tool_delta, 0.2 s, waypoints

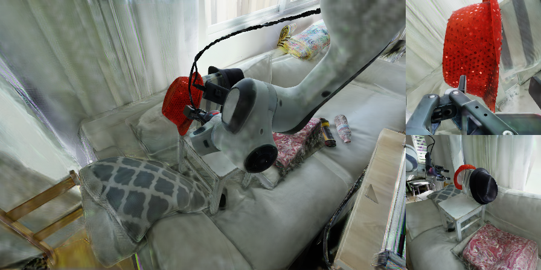R -40 393 530, -37 30 88, 82 55 15, 78. Camera 884, -5 69 73, 100 7 0

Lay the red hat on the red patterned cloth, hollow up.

R496508498498497497499
